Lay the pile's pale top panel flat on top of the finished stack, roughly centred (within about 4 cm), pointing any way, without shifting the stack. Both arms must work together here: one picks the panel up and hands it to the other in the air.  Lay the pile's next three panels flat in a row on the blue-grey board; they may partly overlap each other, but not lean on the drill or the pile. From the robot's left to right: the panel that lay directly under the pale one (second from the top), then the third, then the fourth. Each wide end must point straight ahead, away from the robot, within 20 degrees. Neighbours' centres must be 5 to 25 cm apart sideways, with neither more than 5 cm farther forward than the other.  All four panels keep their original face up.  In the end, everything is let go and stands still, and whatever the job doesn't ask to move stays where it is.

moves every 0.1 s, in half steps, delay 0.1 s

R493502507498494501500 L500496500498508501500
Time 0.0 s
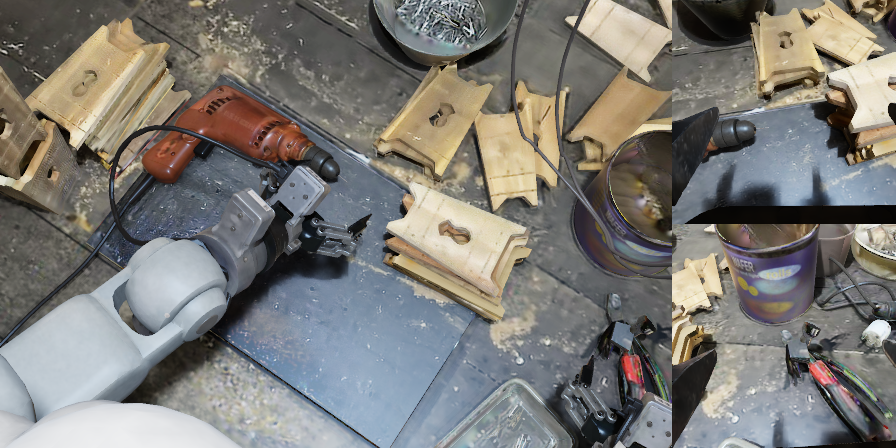C572 R587744285534560573590501456102e538686144 L506746342555559559573500432101e395688240

R486504514495486503500 L502494499497516502500
R477504527492478503500 L501486504497524507500
R473504535489472502500 L502484503496530508500
R466504539488468503500e594494526 L502478506496534508500e446464603
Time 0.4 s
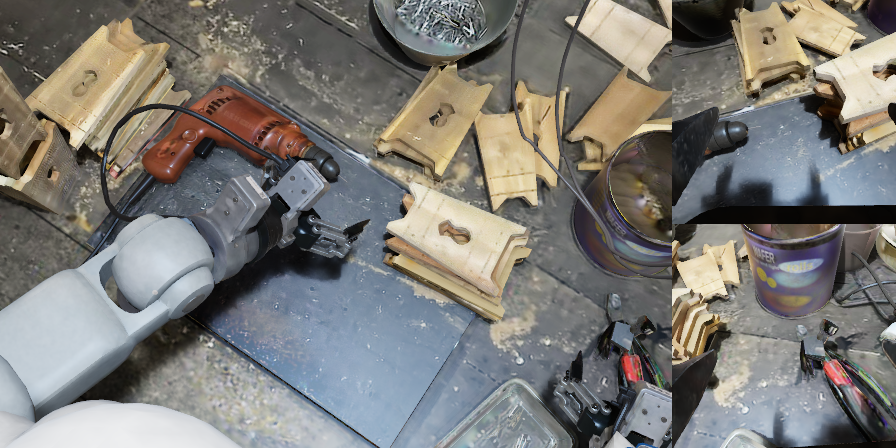C572 R583746289524564573595501468102e545686146 L506745341561563548563499422101e390686248

R467504541487468502500e604490534 L501480504497536509500e448454614
R465504542487466499500 L501484502498538511500
R464504543488466501500 L502486499497538509500
R467506541486466500500 L501484504497538509500
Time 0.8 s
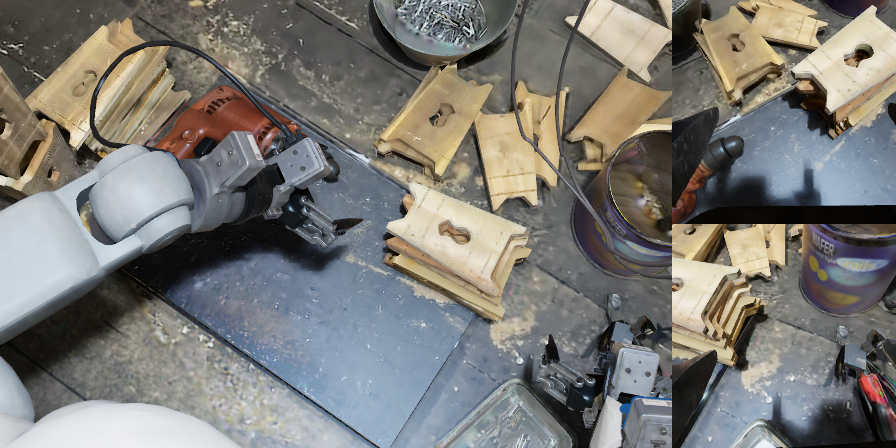C572 R575747296505571570600501491102e564684154 L506741340568568529539500408101e382677269

R470506541487468499500e627458569 L501486504498536511500e486442605
R470506541488466496500 L503484505499536510500e493440603
R468508538485464496500 L501486502501538512500
R466506539485466496500e609434603 L501486504501536512500
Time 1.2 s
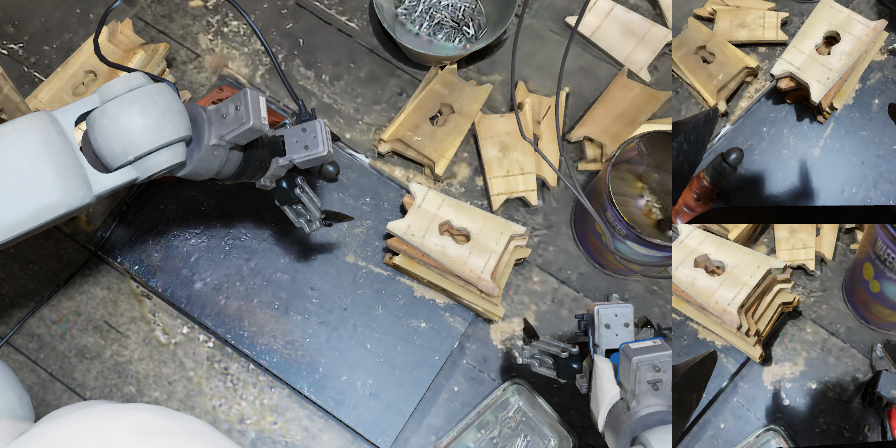C572 R566748305487578561598503518102e588675171 L506737340567574506509500400101e380666291

R474506541487466492500 L501484504501536512500
R472508540487466492500 L503484505502536511500
R470508541488466493500 L504484507504536509500
R472506540487466492500 L502490506502520506500e516480539
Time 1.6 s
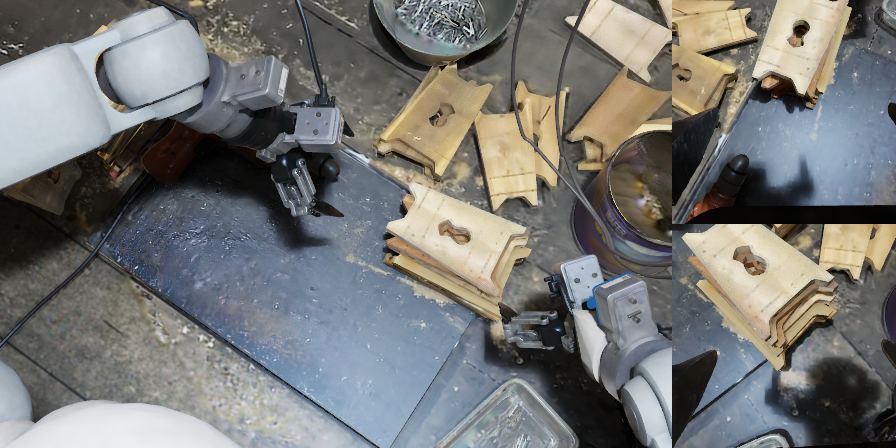C572 R560750311478584550592502538102e602665189 L506734339562578491485500401101e383661302

R473508539487466492500e528446615 L500496507e503482519
R474506541488466489500 L497504499
R475508543490468488500
R472508540491466489500
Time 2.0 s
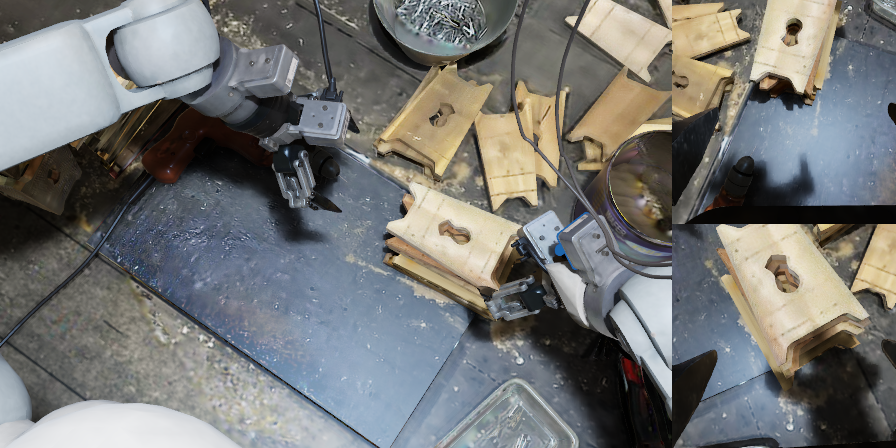C572 R553751319471589536580501560102e607657212 L507733340560579488480500402101e385659307

R473508539491468489500
R479508538492472488500e485452604
R482506534493476490500e482450593
R492506524493480490500
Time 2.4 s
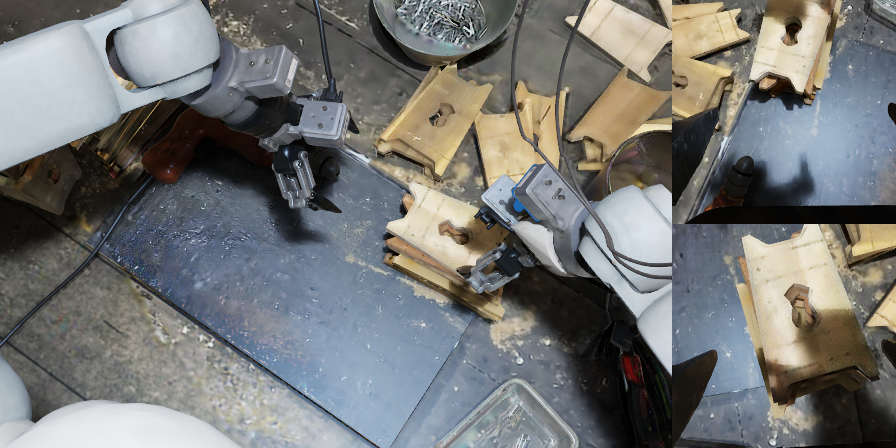C572 R546752327470593523563501578102e603650232 L507733340560579488480500402101e385658307

R498504516497488495500 Le498488508
R496502512498490497500 Le498486508
R495504511498490494500e488472539
R488502515498490494500e485468543
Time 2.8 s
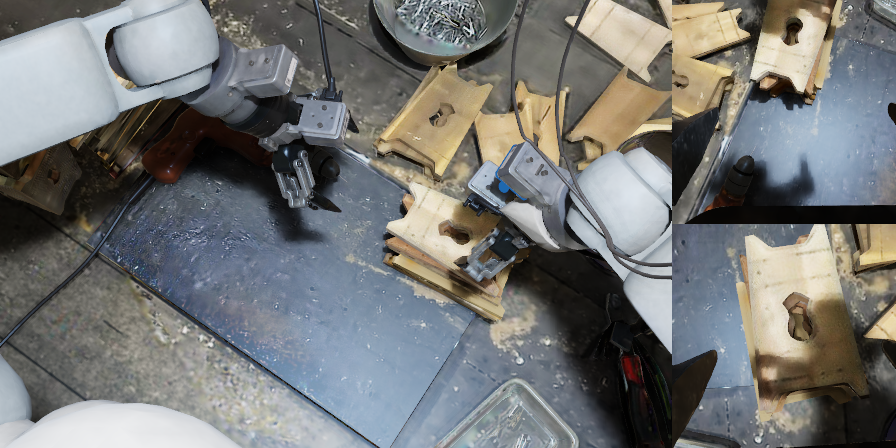C572 R544753329471594518557501582102e601646241 L506733340560579488480500402101e385657308

R496502512498490494500
R496502512498492497500
R495502511498492497500
R495502511498492497500
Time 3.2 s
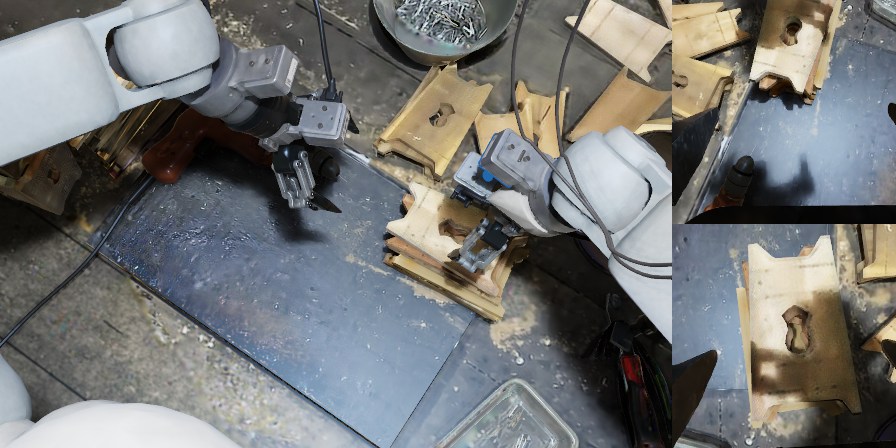C572 R542753332473595515551501586102e598642247 L507733340560579488480500402101e385657308

R497500507e490482521 Le499490506
R502500503e496484512 Le499490506
R506500501
hold
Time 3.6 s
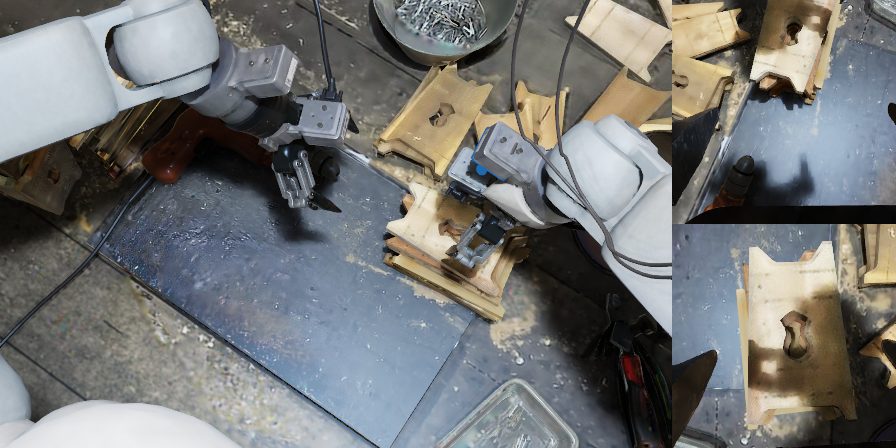C572 R542753332474596514548501587102e596640251 L506733340560579488480500402101e385656309

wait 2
R501514502
R499526503
R499546498
R499550498
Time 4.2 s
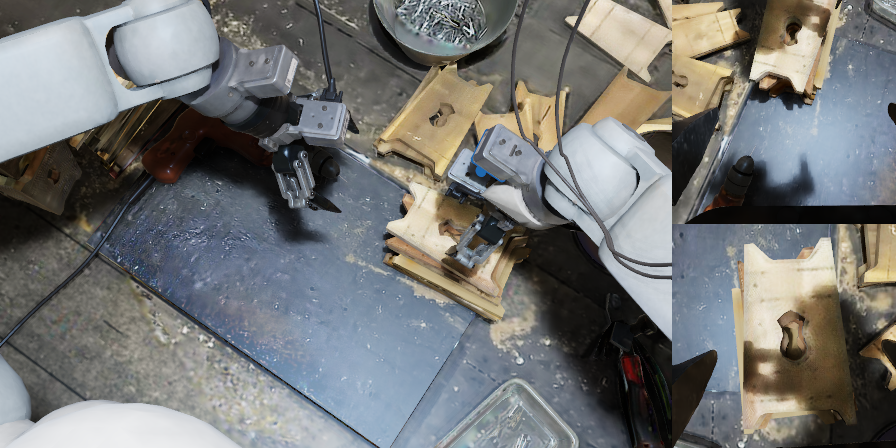C572 R542758333474595514548500588102e595642251 L506733340560579488480500402101e385656309

R502540496
R502532499
R500530500
R499528498
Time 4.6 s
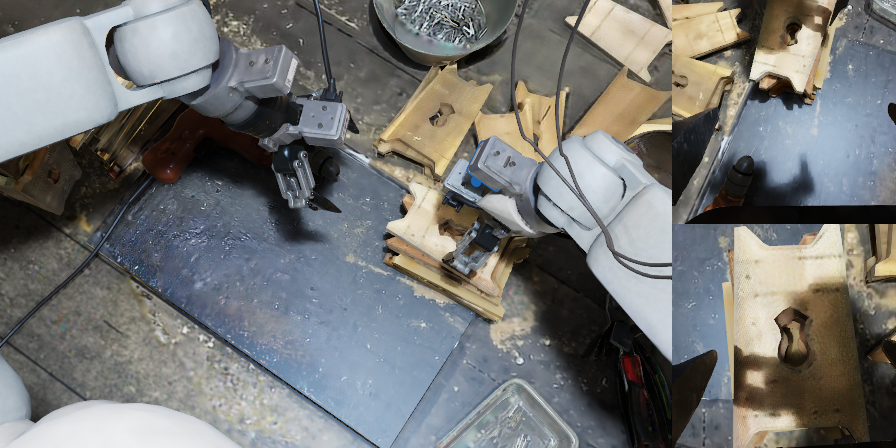C572 R542765333474595514549501587102e592645252 L506733340560579488480500402101e385656309

R501522497e491504508
R502518499e493502507
R502516499
R500516500
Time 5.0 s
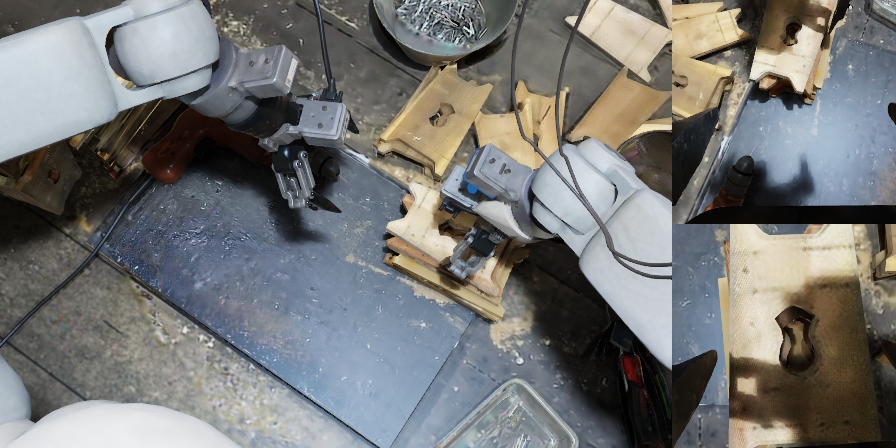C572 R542768333474595514549500587102e591647253 L506733340560579488480500402101e385656309

R499520498
R499514498500498500500
R501508497
R501504497
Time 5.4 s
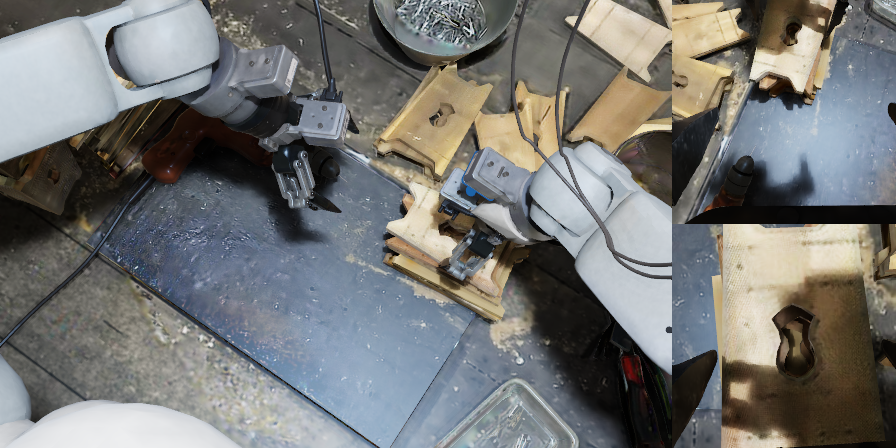C572 R542770333474595514548500588102e590648254 L506733340560579488480500402101e385656309

R499502498499500498468
R499502498499500498468
R499502498500498500476
R499502498500498500479
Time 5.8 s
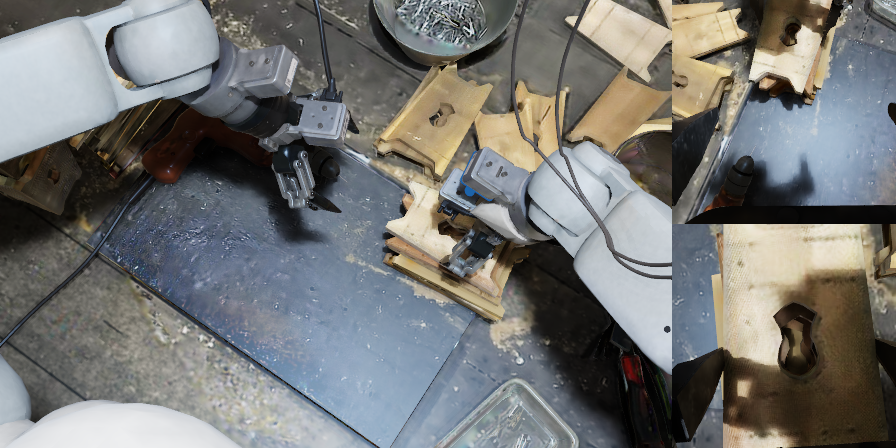C572 R542771333474596514548500588091e590648254 L506733340560579488480500402101e385656309

R502502499500500500479
R502502499500500500479
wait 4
R499484498
R499466498
R483446507504492507490
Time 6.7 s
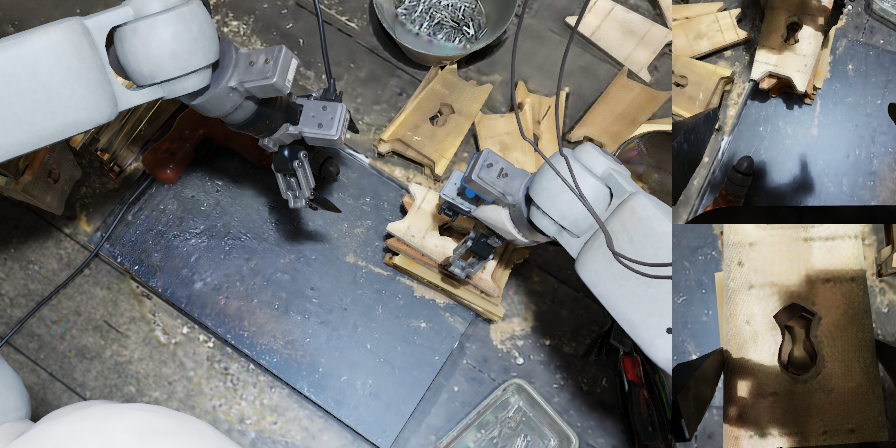C572 R542769333474596514548500588091e590647254 L506733340560579488480500402101e385656309

R466436510506486513490
R454440511505480516490
R449444514508476519490
R449452514507478517490
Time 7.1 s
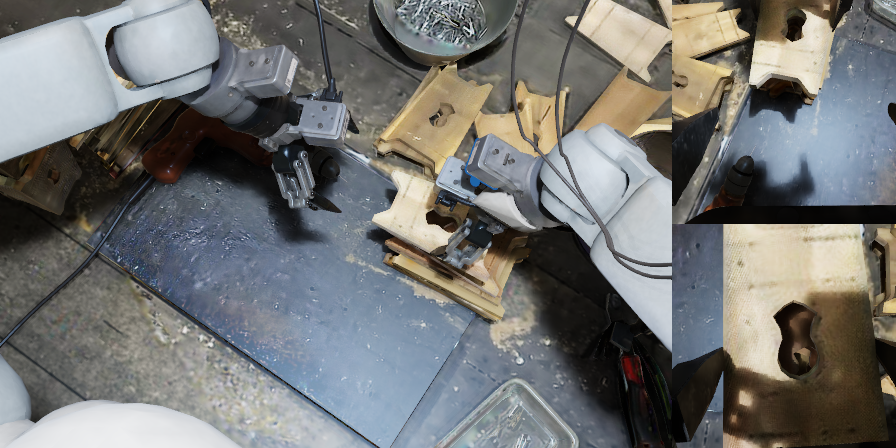C572 R535758334463592513537501593091e593643253 L506733340560579488480500402101e385656309

R457456514507480514490
R466464513506484513490e494508502
R476472511504488509490e496512501
R484486505502496506490
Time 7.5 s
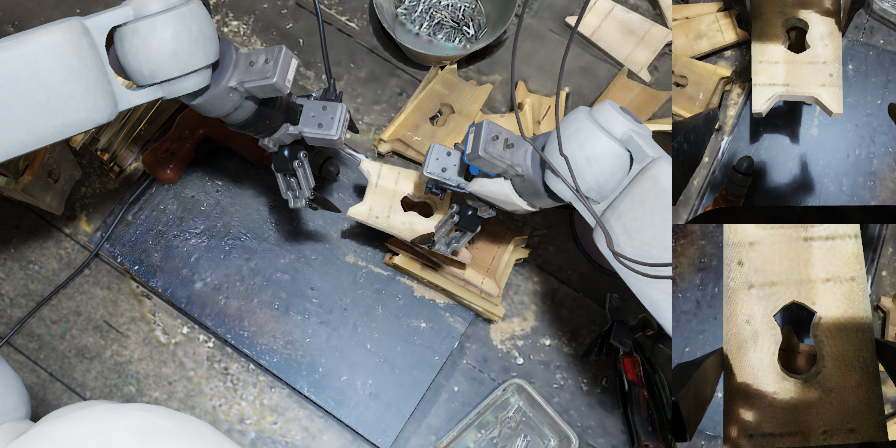C572 R527750336452587511523501597091e592642254 L506733340560579488480500402101e385656309

R492494503
R496498501
R496498501
hold
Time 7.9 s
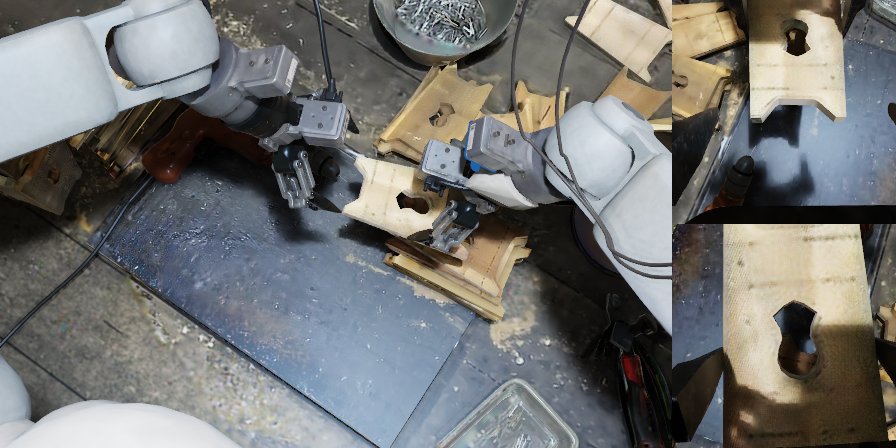C572 R526749336451587511523500597091e592643254 L506733340560579488480500402101e385656309

R496498501
R496498501
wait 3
L513516498
L526532495
L519526492
L515522497
L516524502500500500500
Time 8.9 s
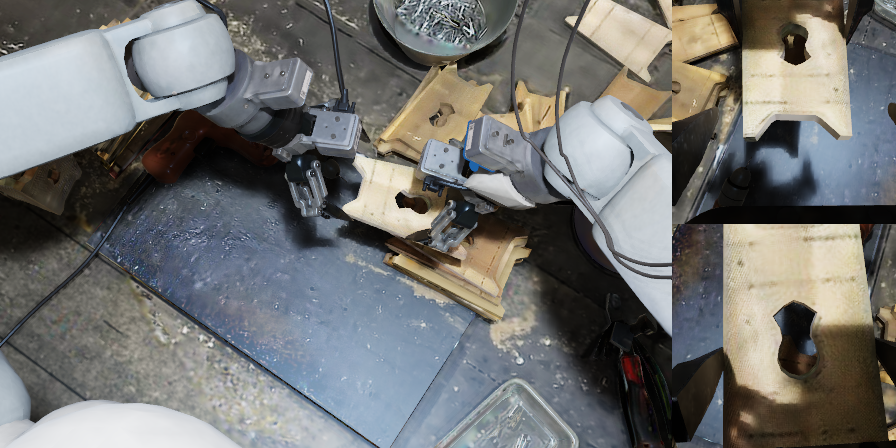C572 R526749337451587511523500597091e592643254 L511738339560579488480501402101e388661309

L518526495
L513522498
L512516499
L509514499e508500509
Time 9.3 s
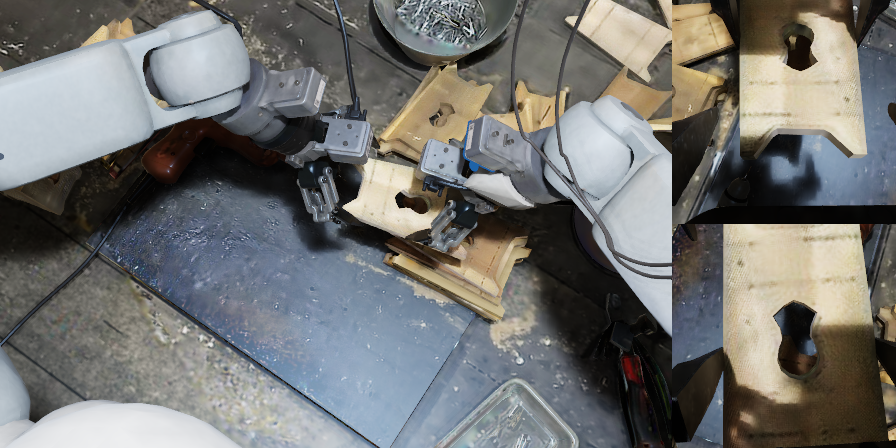C572 R526749337451587511523500597091e592643254 L514742338560579487480500402101e391664309

L509512499e508498509
L506512498
L509512499
L509510499
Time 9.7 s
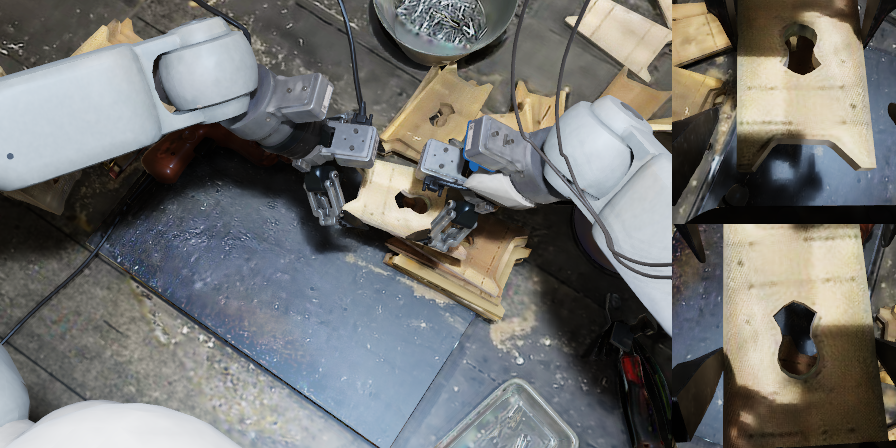C572 R526749337451587511523500597091e592643254 L515744338560579488480500402101e392664310

L504506499
hold
L500502500500502500460
L500502500500502500460
